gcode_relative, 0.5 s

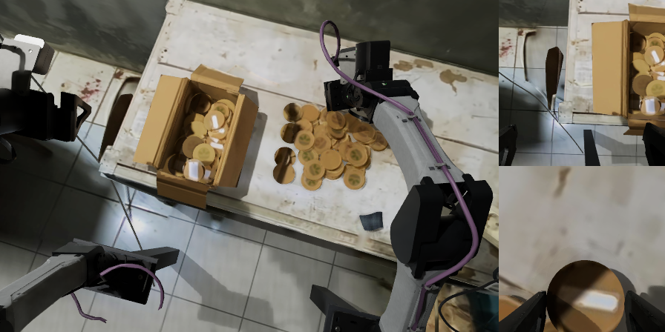R 539 -124 45, 42 21 -88, 44 -90 -1, 53. L 273 354 311, 48 0 -88, 0 -100 1, 90. Camera 148 3 787, 20 6 -98, 24 -97 -1

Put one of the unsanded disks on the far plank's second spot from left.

T1 G91 G1 X-1.2 Y0.3 Z-26.2 A0.2 B-0.3 C0.0 S48.7
